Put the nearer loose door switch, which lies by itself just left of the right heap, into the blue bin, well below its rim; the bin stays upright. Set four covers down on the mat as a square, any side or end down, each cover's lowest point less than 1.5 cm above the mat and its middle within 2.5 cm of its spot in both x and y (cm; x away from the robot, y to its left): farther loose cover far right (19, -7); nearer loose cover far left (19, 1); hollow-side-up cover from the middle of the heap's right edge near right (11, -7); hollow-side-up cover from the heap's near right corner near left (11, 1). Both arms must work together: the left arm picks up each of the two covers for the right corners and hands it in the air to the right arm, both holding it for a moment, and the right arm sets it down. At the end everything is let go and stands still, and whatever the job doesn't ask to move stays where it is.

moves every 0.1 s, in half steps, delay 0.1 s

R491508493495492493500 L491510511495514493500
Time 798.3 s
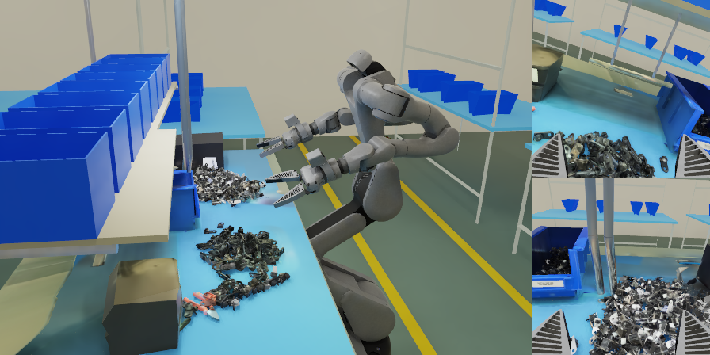C521 R490666765407537491489497599119e653625761 L502662634407534490479470593119e662626666

R483514486491484485500 L480520522487528489500
R476512481490480483492 L469516533485536488495e466570382
R474508477487478485492 L466514535485538488500e453566369
R472508477487478485492 L469518533483538488500
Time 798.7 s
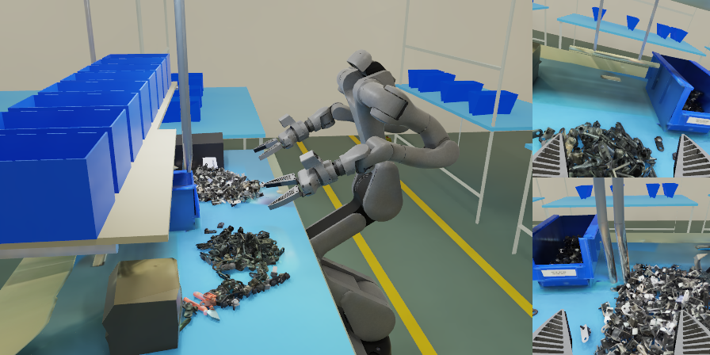C521 R488670763414546479479505598113e643638766 L499667637409542504494478597115e657634653

R470508479489478485500 L469520533485538488500
R470510481489480485493e374578576 L469520531485538488495
R472510481489480485495e377556580 L469520529483536486495
R471514485492480483493 L471520527483536486495
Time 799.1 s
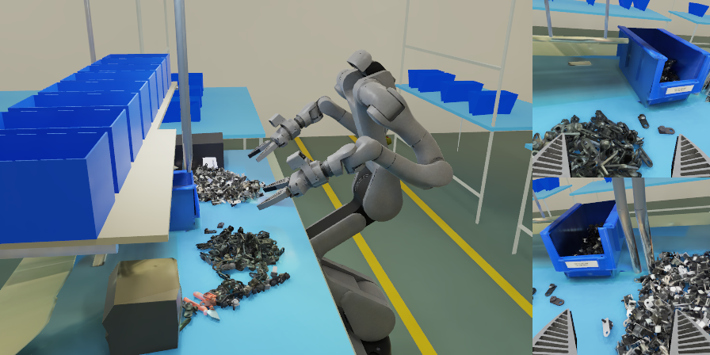C521 R483673758424553462466517593103e620655778 L494672644417551521518488598110e644643629

R472514483492478483500 L472518523483536488500e405482370
R472512483496480481492 L472520519481536488500e404462372
R473514487502482480495e405454645 L475522514479536486500
R473520489508482477492e395434646 L478520518482536484493
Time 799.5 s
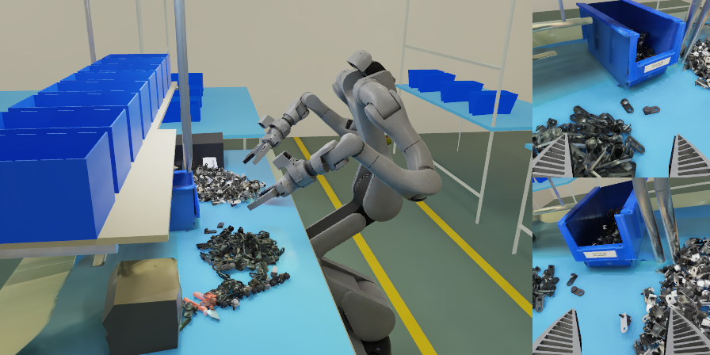C521 R480676753437559449456528585093e599658795 L489677649430562535541496591106e625641606

R469520489513482475495e381426627 L478516514482534484493
R469516491517484476491e374426598 L483512508482532482493
R466510495520488480494 L484508502482532482500e385396426
R469506493522490484492 L484504498480530482493e386378436
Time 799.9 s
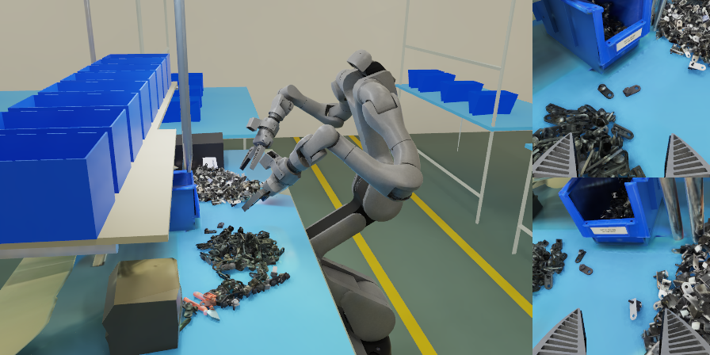C521 R477682748456572446452531582082e578645816 L487681655449574543562497579096e603629590

R469502493523492486495e403378569 L481502490478528482495
R467498493523494488492e403360563 L479496488478528484493
R464496502527496489495 L473486487480528484495
R456484500527496493493 L469478489479526488492e385412501
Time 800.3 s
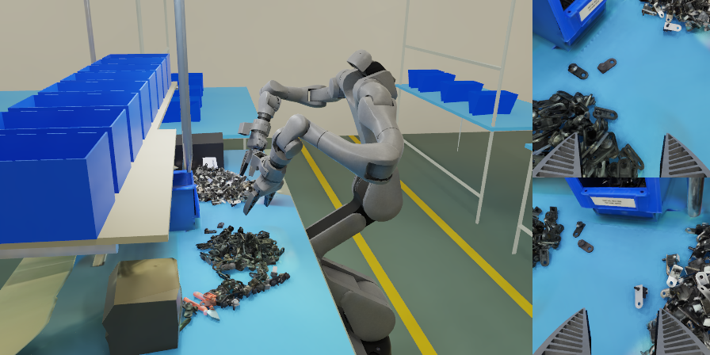C521 R477687743472585454450528582072e559627826 L489687657473587542577493563085e580609582

R449472491527494493500e374476457 L463474488479528490495e386428511
R452472479527492493493e371482441 L465476490477530490493e390440519
R453472471525490492495e373464439 L468478497479532490500e393444527
R451472467525490494492 L473482507481532494493
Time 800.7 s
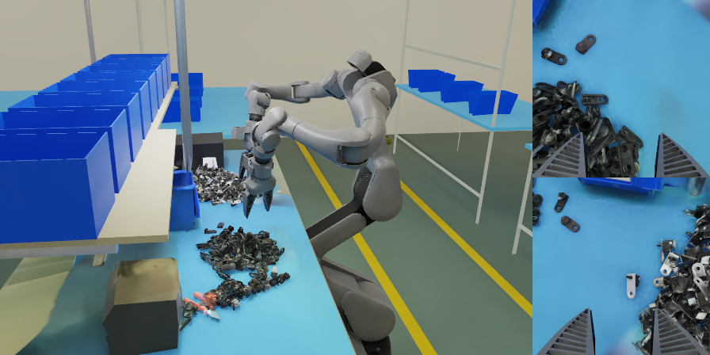C521 R476691742485594470449518584062e539620820 L490690656494594532587490548074e560597584

R451472469522494496495 L475488512480534498500
R449478469524496498491 L492504515480536500494
R449484471526496501494 L496512516481536504500e444460533
R451496467523500508489 L505522515481536506500e455462530
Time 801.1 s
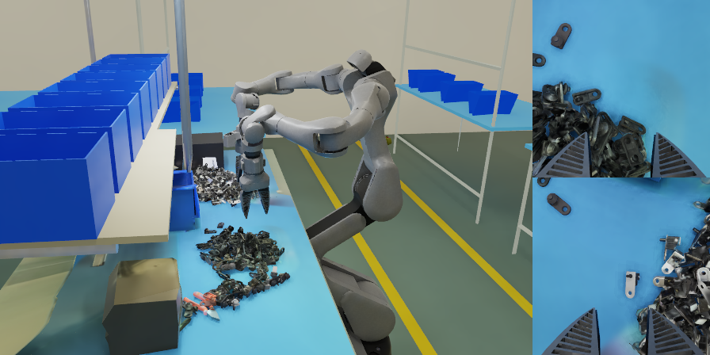C521 R473693738494599488446507584051e520607810 L490693657504598518596491528065e544591591

R461516470523502514492 L501518514481538510500
R472526479520502520489 L503520514483536510494
R473522485514502522494e479454474 L510520517487530507494
R481518488510502517500 L511516515489524505500e469474527
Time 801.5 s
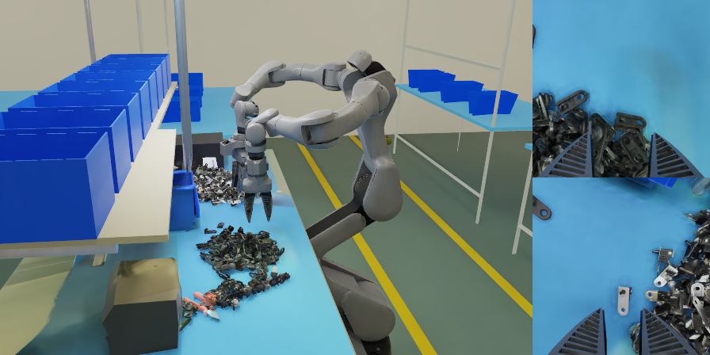C521 R468699735487599504448490585036e511596801 L492699658502600504600497505059e536586596

R485506488505500511500 L505508511494514503500e478470520
R493510493505500509493 L491496509495512506500
R494516499505502509493e489472485 L499504508494512503500
R492512495505502509500e488468481 L503508508494514501500
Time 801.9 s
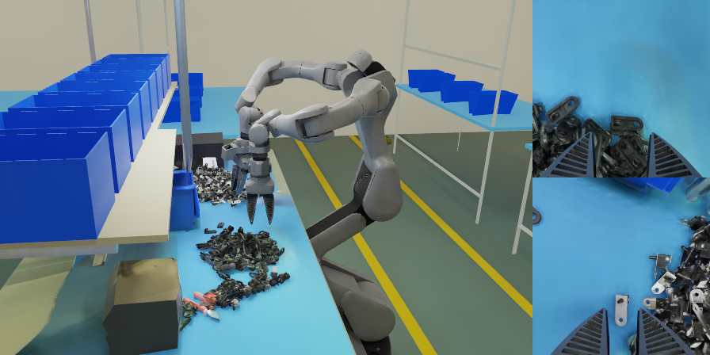C521 R466702734480598509450482585029e509592798 L494702659501600499600499495057e532583600

R487502491503500510500 L501508506496512502500
R491506491503500508500 L502506504496510502500e486478515
R496510498503500506500e490478481 L504506504496508504500e486476519
R500514500504500504500e488470477 L495500508495510506500
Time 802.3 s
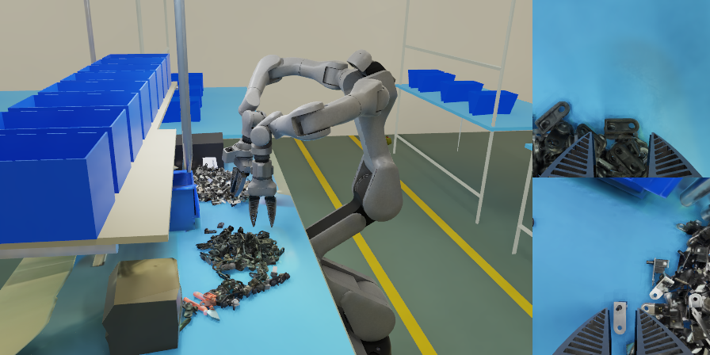C521 R465704734475596512452477585027e507589795 L496705660500600495599499489057e530582603

R491502491503500506500 L499502506496508502500
R495500491
hold
hold
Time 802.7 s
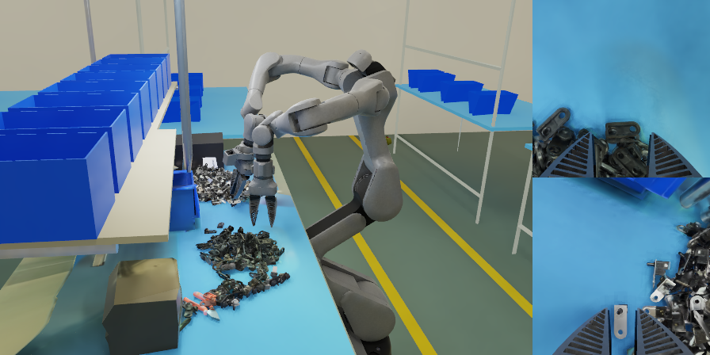C521 R464705733472595513452474584027e506586792 L496705661499600493599500485057e528580605

hold
hold
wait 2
R504516504 L506520503500498500496
R507532507 L511538507500496500500
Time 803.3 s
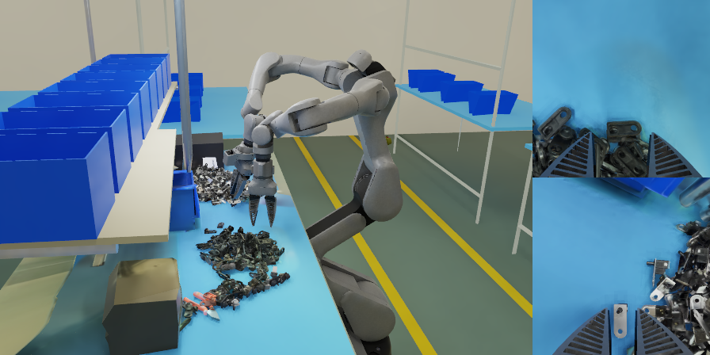C521 R465706733472595514453474584027e506586792 L496705661499600493599500485057e527580605

R501534506 L512542505
R496530502e494482483 L506536501
R492524501e490470477 L502528500
R483508492 L504526502
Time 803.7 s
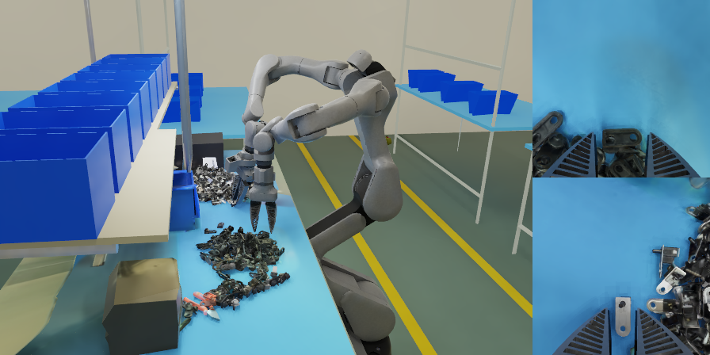C521 R466713736474595515453474584027e505587791 L496712661499600492599500487053e527585606

R486508495 L504522502
R492510499e494478481 L504518502
R494510499e492470477 L504514502
R487498491 L502510502
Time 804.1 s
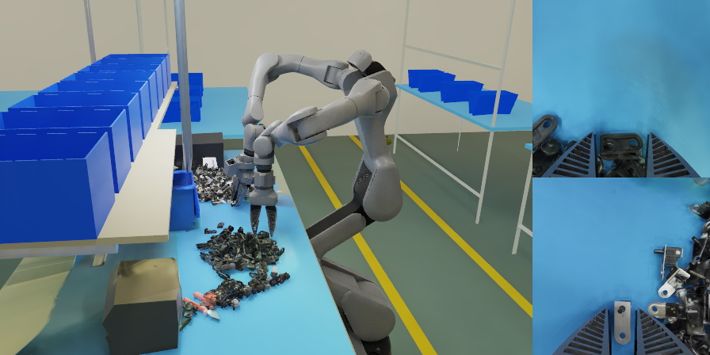C521 R465716736474595515453474584027e504584788 L496715661499600492599500487053e526587607

R489498493 L502508502
R494500497 L502508504
R498500498498500500480e497480486 L504506504502500500481e498492504
R498500498498500500480e497480486 L502504504502500500481e498492502
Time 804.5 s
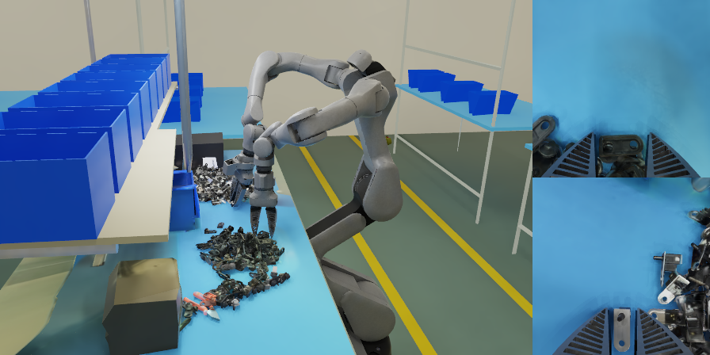C521 R464716736473595514453474584021e504582786 L497716661499600493599500487049e526588607

R493492491500500502492 L498498504502502500491
R500500498500500500492 L500500504500502500491
R500502498500500500492 L500500502500500500491
R500488500 L500488504
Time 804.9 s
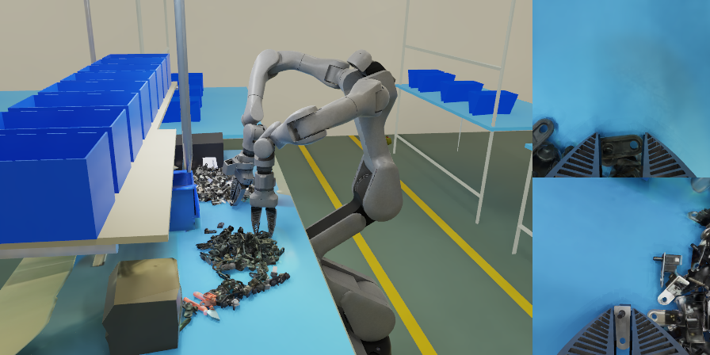C521 R463716735472595514453474584016e503579785 L497717661499600493599500486044e526586607

R500474500 L500474504
R497446494485502507490 L500448516
R493426489471502513490e540438580 L500430524
R489446493479502510490e530454559 L496454518
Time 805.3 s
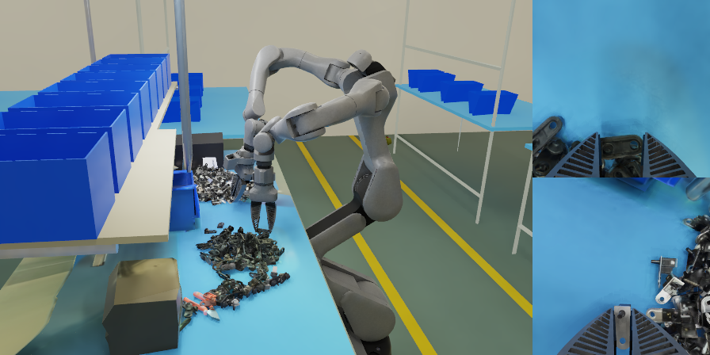C521 R464710734470595508453478586016e505576789 L496710663499600493599500487044e526584607

R490472495491502505490 L499484506
R496494498 L506498501
R498498500 L506498501
R496498500 L506500501
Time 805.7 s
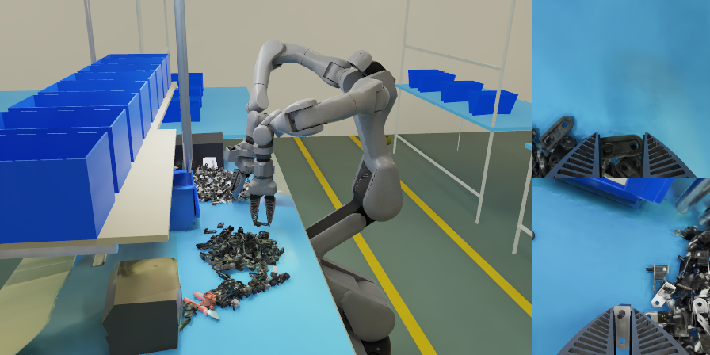C521 R463705733468595502455483588016e508571795 L495706664498600493599501486044e525581608

R496498500 L506500501
hold
hold
hold
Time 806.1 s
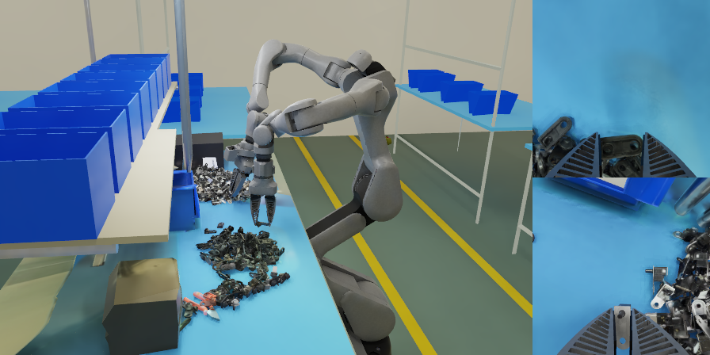C521 R462705733467594502455483588016e509571796 L496706665499600493599500486044e525581608

hold
R492494495498500502490 L487500527506496501490
R485486490494500503490 L472498556510492499490
R481482488492500503490 L465502567512490499490
R489488493494500501490 L479504544508494499490
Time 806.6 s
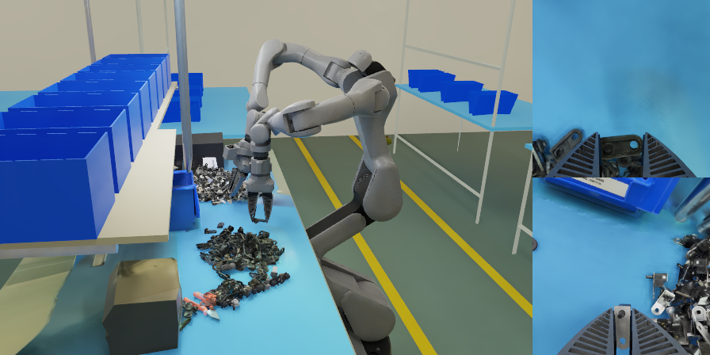C521 R461703732466594499455484588016e509570796 L492705671499600498599501490044e524582610

R489488493494500503490 L482506542510494499490
R485486490492502503490 L472502557512490499490
R481484488490502503490 L467502569514490499490e483516528
R487488493494500503490 L481506544508494499490e488506521
